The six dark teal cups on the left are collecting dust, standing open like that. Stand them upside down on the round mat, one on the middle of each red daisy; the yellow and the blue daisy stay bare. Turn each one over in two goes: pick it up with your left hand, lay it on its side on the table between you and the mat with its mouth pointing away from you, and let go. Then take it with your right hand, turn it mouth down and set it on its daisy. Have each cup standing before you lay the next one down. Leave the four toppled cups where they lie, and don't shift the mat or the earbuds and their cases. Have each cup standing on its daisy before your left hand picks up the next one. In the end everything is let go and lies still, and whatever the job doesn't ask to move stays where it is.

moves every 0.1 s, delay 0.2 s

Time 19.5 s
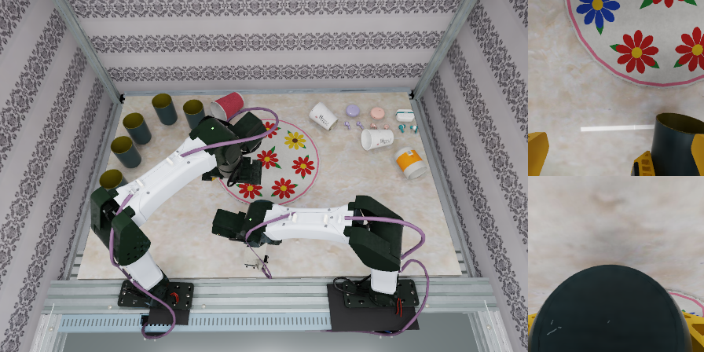C559 R498717340505590543401498515067 L476688362496597525600505494092

R500502500
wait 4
R503503500499503504500 L494501500501499500494
R506505500499505509500 L489502500502498500494
R510506502498509516500 L480504499503497500500
R510503505497513522500 L472505499505496500500
R503499511497515528500 L466501500509495499500
R498499515497516530500 L464499502511495499500
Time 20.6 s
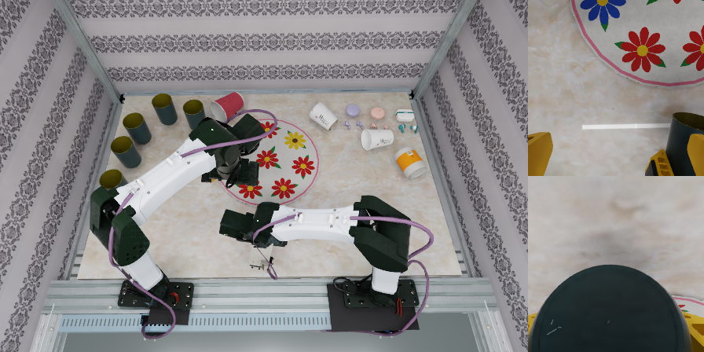C559 R503720339503591541402495518067 L473691361495597523600507496086

R493499523495516530500 L460500504513494500500
R488498530493516530500 L457502506514494501500
R482494538492516530500 L455504506515493502500
R478492540491515530500 L454504507516493502500
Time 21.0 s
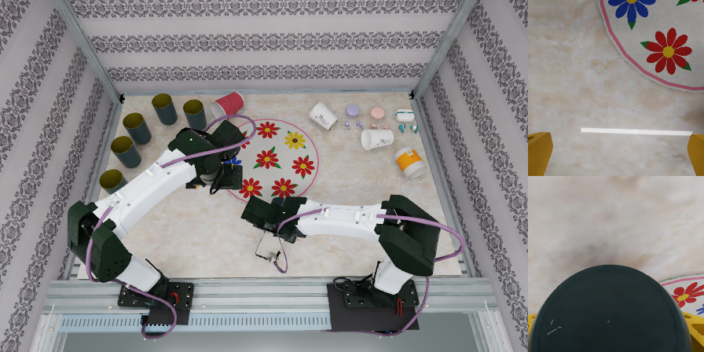C559 R509721344491592538409477534067 L462693359494596527600505503086

R473490540490514529500 L454504508517492502500
R468489541489513529500 L453504509518492503500
R463488543488513529500 L454504510519492504500
R462489543487514528500 L454504510519492504500
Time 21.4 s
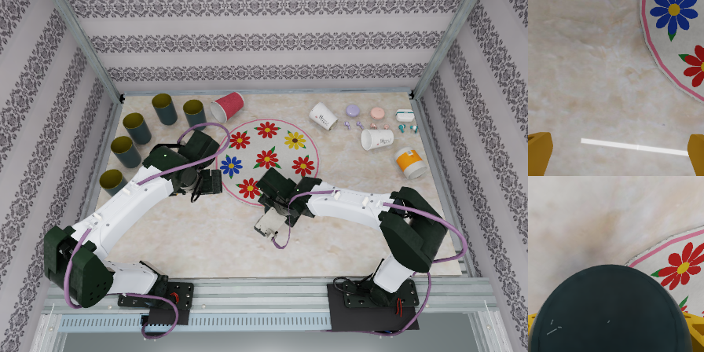C559 R509721356477592533424462552067 L448697359491593536599505512086

R463489542486514528500 L454504511519491505500
R463488542486514528500 L454504511519490505500
R464488543486514528500 L454505511520490506500
R465488543486514528500 L454505511520490507500
